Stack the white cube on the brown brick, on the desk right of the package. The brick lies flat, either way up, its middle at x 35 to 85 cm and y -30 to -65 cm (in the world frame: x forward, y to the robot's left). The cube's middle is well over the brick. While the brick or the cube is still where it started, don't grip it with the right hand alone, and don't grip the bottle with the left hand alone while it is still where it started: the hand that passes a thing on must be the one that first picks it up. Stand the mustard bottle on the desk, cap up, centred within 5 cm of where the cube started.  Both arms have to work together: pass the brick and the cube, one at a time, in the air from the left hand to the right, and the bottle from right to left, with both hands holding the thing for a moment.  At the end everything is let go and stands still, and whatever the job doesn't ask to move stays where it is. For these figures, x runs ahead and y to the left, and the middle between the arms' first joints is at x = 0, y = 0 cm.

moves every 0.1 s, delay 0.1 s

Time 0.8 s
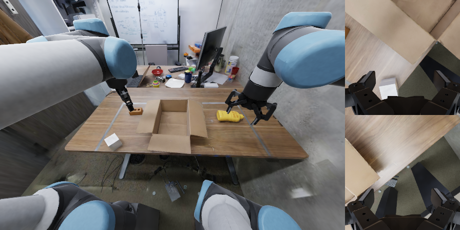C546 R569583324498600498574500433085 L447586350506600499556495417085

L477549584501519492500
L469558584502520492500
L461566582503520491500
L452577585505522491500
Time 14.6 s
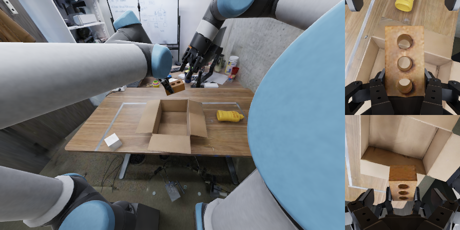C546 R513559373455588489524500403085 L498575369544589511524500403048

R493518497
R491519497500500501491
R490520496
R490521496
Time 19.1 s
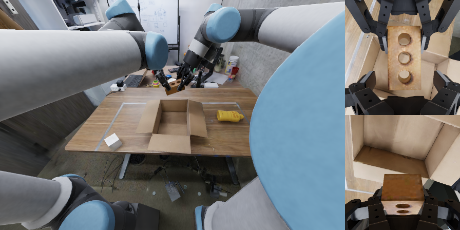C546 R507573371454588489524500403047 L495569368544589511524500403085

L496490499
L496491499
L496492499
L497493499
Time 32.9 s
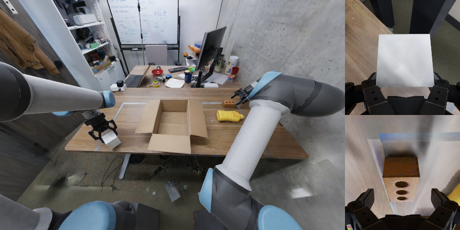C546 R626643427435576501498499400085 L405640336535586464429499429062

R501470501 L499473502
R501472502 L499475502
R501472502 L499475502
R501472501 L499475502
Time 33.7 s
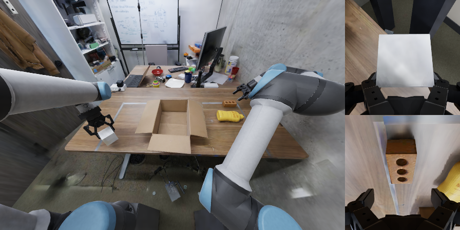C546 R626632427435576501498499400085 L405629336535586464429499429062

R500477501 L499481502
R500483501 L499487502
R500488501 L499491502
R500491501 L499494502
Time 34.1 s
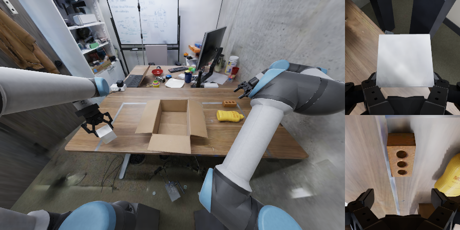C546 R626627427435576501498499400085 L405624336535586464429499429062

R500493501 L499495501
R500494501 L500497501
R500496501 L500498501
R500498501
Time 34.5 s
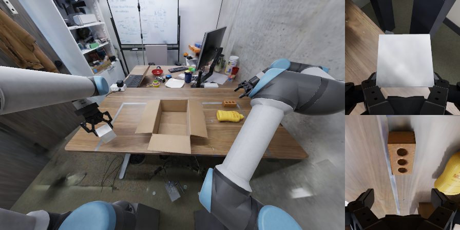C546 R626626428435576501498500400085 L405623337535586464429499429062

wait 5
L501500501
L504499504500498501490
L508497509501496502490
L514494516501494504490
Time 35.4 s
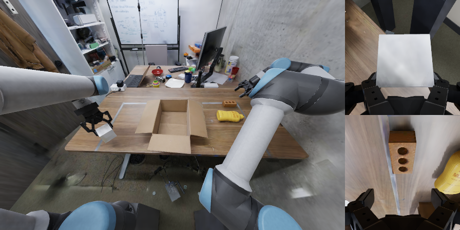C546 R627625428435576501498500400085 L405623337535587465430499429062

L520491523502492506490
L527488529502489507490
L534484535503486508490
L541481539504484509490
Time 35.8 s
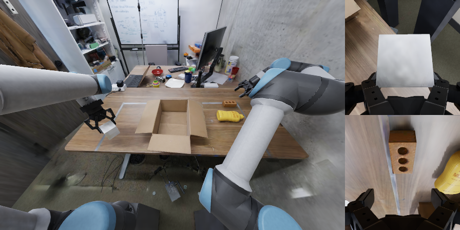C546 R627625428435576501498500400085 L409621342534589468435497424062

L549477543505481509490
L556474545505480509490
L562471545506478508490
L569467545506476506490
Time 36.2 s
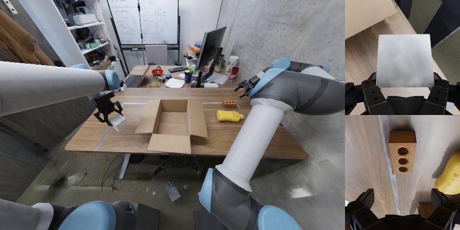C546 R626625428435576501498500400085 L420616352531592476447495415062

L574464543506475504490
L579461541506474503490
L584458537506474501490
L587456532506474499490
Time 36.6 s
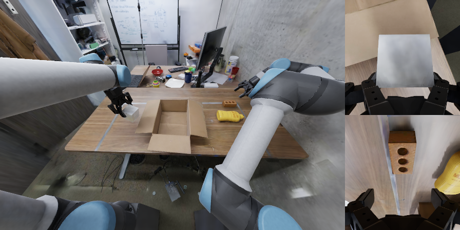C546 R626626428435576501498500400085 L437608362530594487466498406062

L589454527505474497490
L589453522504474494490
L589452517503475493490
L587452511502476491490
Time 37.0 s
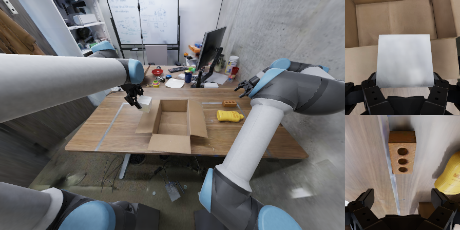C546 R626626428435576501498500400085 L458598369533594498487502401062

L584453506501478491490
L579455502500480490490
L573457498500482490490
L566460496499484490490
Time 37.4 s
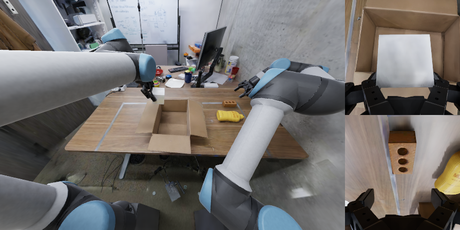C546 R626626428435576501498500400085 L478587371540592506507503400062

L558464494499486491490
L549469494499488492490
L539475494499491493490
L528482495499494495490
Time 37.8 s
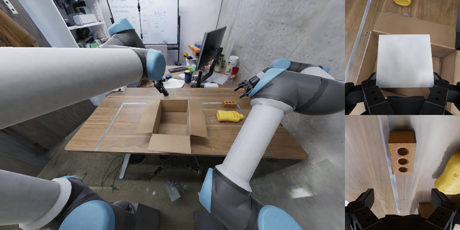C546 R626626428435576501498500400085 L493578370546588510519501402062

L518488497499496496490
L510492498500498498490
L506495499
L503497499
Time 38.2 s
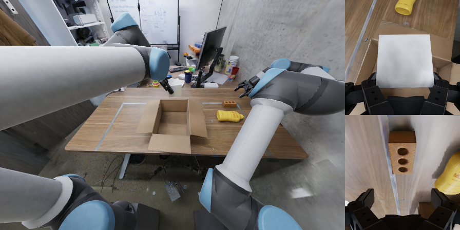C546 R626626428435576501498500400085 L498575369548587511523500403062

L502498500
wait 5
R492493500
R468477500500498498500
R432452499499495497500
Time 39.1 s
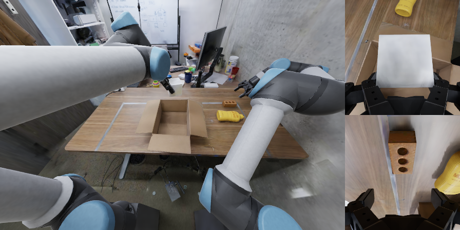C546 R626625428435576501498500400085 L499574369548587512524500403062

R390424493499492495500
R402432492500493495500
R373415480500492494500
R403435481500494495500
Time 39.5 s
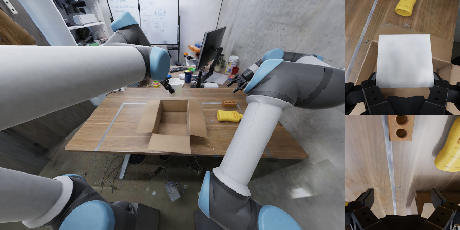C546 R606612427437578497503499400085 L499574369548587512524500403062

R373419464500492494500
R401438469500494495500
R372423448501492494500
R401441457501494495500
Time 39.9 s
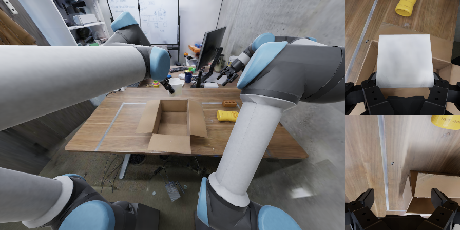C546 R579595421441580493508498400085 L499574369548587512524500403062

R377430434502492494500
R406447446501494495500
R388439424502492494500
R416454439502494496500
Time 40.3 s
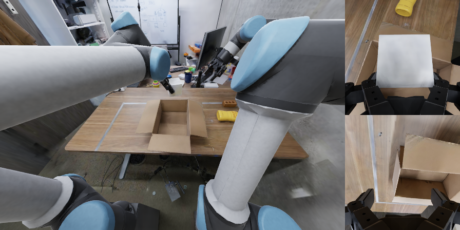C546 R552580408445583491514498401085 L499574369548587512524500403062

R405450420502493495500
R430463438502495497500
R425462425502494496500
R430466424502495497500
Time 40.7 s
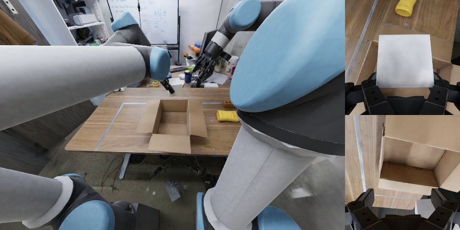C546 R530568392448585489519499402085 L499574369548587512524500403062

R441471433502495497500
R459480450502497498500
R475487469
R487493483
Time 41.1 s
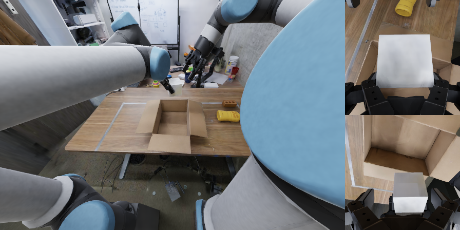C546 R516562376451586488523500403085 L499574369548587512524500403062

R494496491
R497498496
R499498498
hold
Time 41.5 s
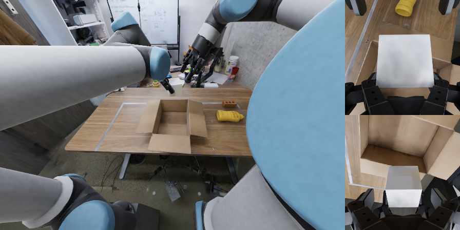C546 R514561373451586488524500403085 L499574369548587512524500403062

hold
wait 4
R498506499
R496511499
R494517498
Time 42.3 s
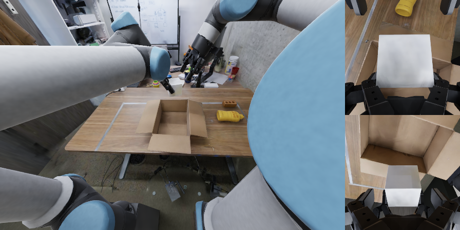C546 R513561373451587489524500403085 L499574369548587512524500403062

R493517497499500501500
R492519497
R490519497
R489520497
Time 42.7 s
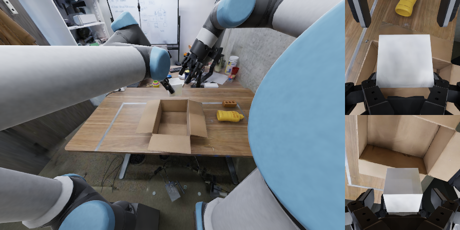C546 R512565372451586488524500403085 L499574369548587512524500403062

R488521497
R487521497
R487522496
R488519497
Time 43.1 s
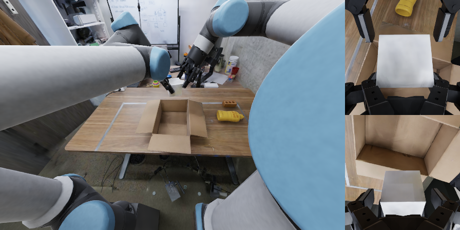C546 R509569372451586488524500403085 L499574369548587512524500403062

R490516497500500500489
R492512498500500500489
R495508498500500500489
R497505499
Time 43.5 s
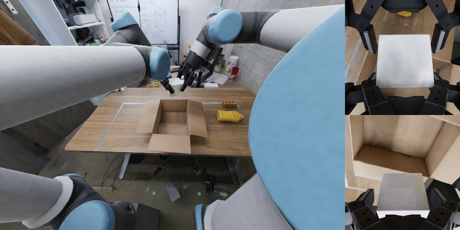C546 R507573371451586488524500403082 L499574369548587512524500403062

R498503499500500500493
R499502499
hold
hold
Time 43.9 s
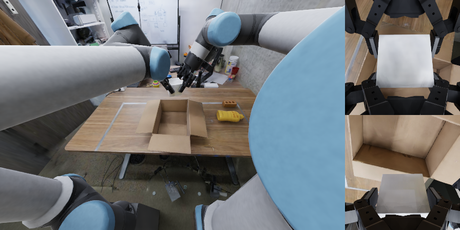C546 R507574371451586488524500403074 L499574369548587512524500403062

R499500500500500500460
R500500500500500500460
R500499500500500500460
hold
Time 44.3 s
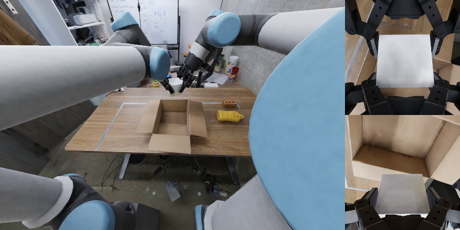C546 R506575371451586488524500403069 L499574369548587512524500403062

R500500500500500501460
R500500500500500501460
R500500500500500501460
R500500500500500500460
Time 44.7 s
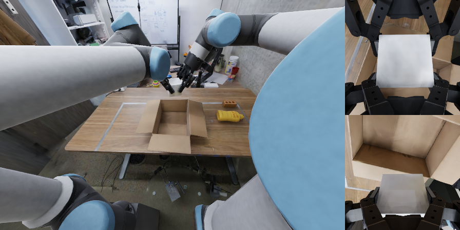C546 R506575371451586488524500403062 L499574369548587512524500403062

hold
hold
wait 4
L500500500500500500523
L500499500500500500523
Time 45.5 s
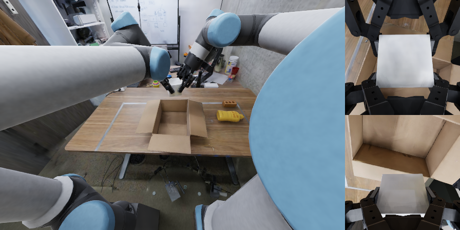C546 R506575371451586488524500403062 L499574369548587512524500403062

L500499500500500500523
L499499500500500500523
L498497499500500500517
L497495499
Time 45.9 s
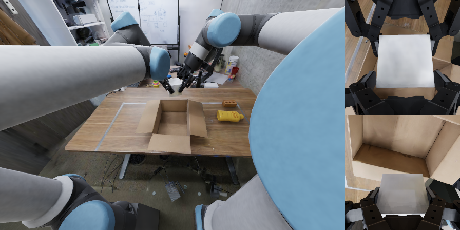C546 R506575371451586488524500403062 L499574369548587512524500403084

L495490498
L493487498
L492484497
L491483497
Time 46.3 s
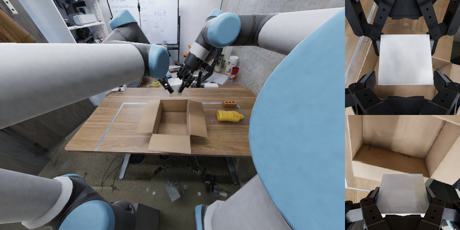C546 R506575371451586488524500403062 L498573369548587512524500403085

L491484497
L492484497
L493487498
L494488498
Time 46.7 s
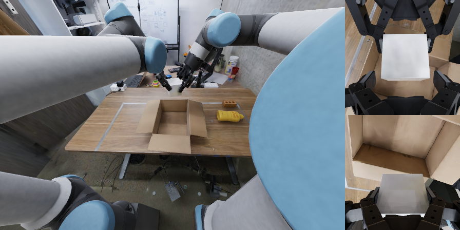C546 R506575371451586488524500403062 L496569369548587512524500403085

L494489498
L495489498
L495490498
L495490498
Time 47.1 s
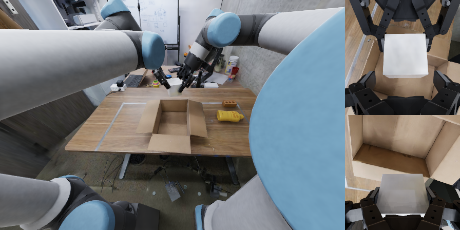C546 R506575371451586488524500403062 L494567369548587512524500403085

L496491498
L496492498
L497492498
L497493498
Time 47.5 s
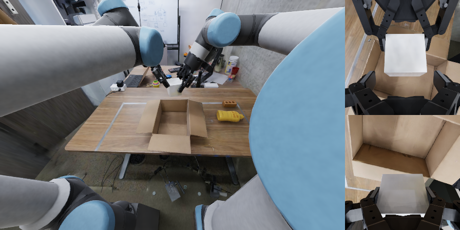C546 R506575371451586488524500403062 L493565368548587512524500403085

L497493498
L497494498
L497494498
L497494498
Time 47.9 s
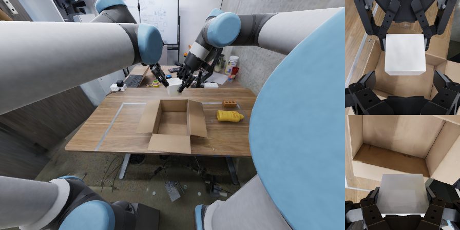C546 R506575371451586488524500403062 L493564368548587512524500403085

L498494498
L498495498
L498495498
L498495498
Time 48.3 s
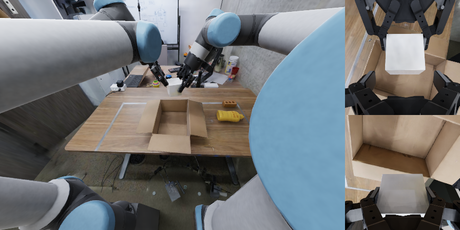C546 R506575371451586488524500403062 L492563368548587512524500403085

L497495498
L497494498
L498495499
L498496499
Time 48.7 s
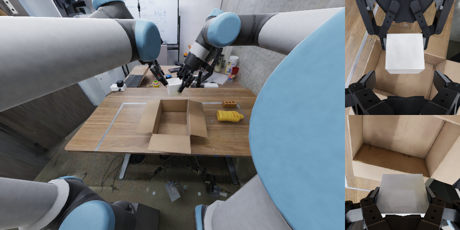C546 R506575371451586488524500403062 L492562368548587512524500403085

L499497499
L499497499
L500498499
L500498499
hold
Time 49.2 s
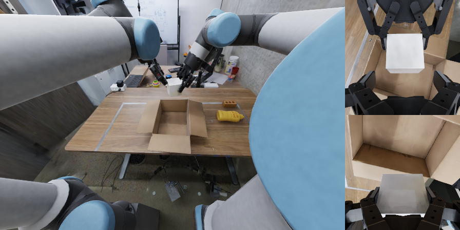C546 R506575371451586488524500403062 L491562368548587512524500403085

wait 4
R507502508
R526508531500503500490
R556519563500505500490
R596535596500508499490
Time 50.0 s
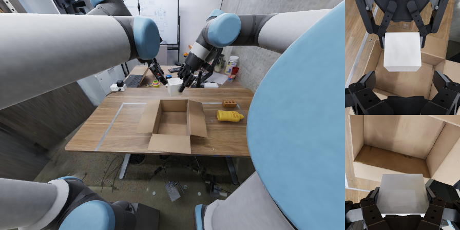C546 R508575374451586488523500403062 L491561368548587512524500403085

R586532585500507499490
R620547601500509499490
R595537574500506499490
R631554586500508499490
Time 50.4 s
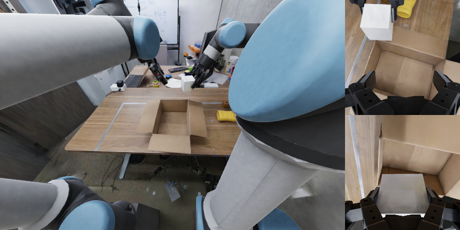C546 R530583395451586491517500401062 L491561368548587512524500403085

R604543564500506500490
R643563572500508500490
R613550552500507500490
R585538537500505500490
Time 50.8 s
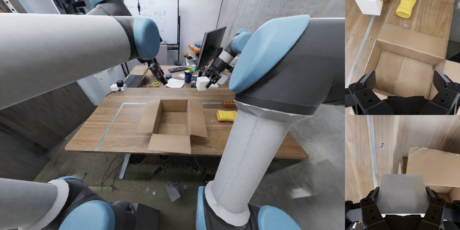C546 R558595413450587494511500401062 L491561368548587512524500403085

R614554538500507500490
R589543527500505500490
R627563530500507500490
R601551521500505500490
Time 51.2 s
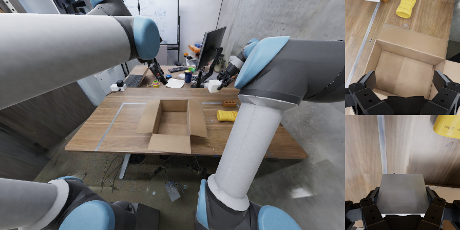C546 R582606423450587497506500400062 L491561368548587512524500403085

R621563517500506500490
R592548510500505500490
R596552506500505500490
R580544502500504500490
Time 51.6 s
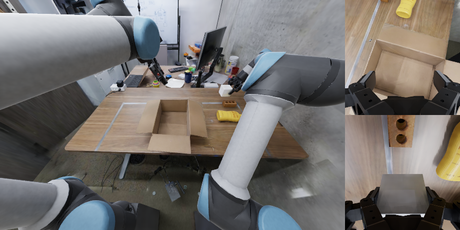C546 R606618427450587499502500400062 L491561368548587512524500403085

R559533501500503500490
R538522500
R521512500
R511506500
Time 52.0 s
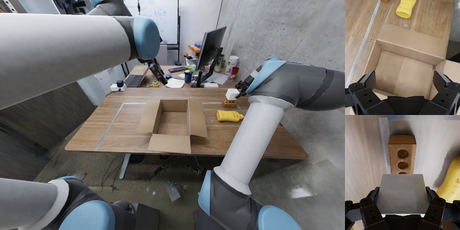C546 R624628428450587501498500400062 L491561368548587512524500403085

R506503500
R503502499
R502501499
hold
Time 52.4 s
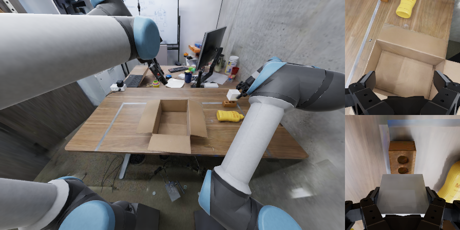C546 R626629428450587501498500400062 L491561368548587512524500403085

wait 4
R499506500
R500512501500500501490
R500518501
R500522501500500502490
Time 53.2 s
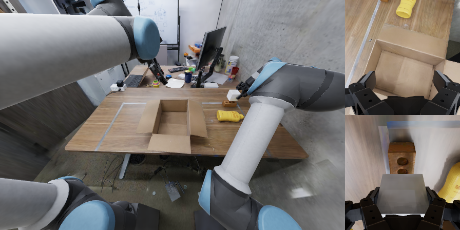C546 R626630428450586501498500400062 L491561368548587512524500403085

R500524501
R500520501
R500516500
R500514500
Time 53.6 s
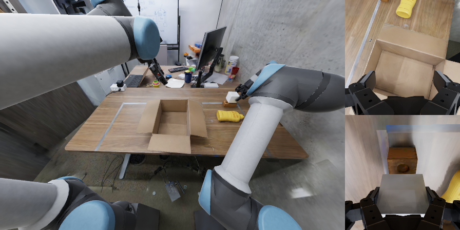C546 R626635428449586501498500400062 L491561368548587512524500403085

R500511500
R500509500
R500506500500500501523
R500503500500500501523
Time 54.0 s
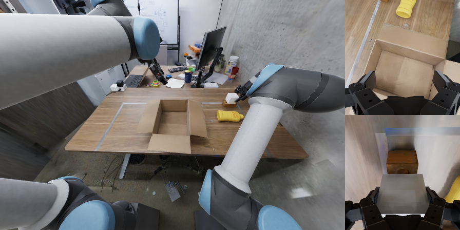C546 R626638428449586501498500400062 L491561368548587512524500403085

R500501500500500501523
R500500500500500501523
R500497501500501501523
R501495501500501500510
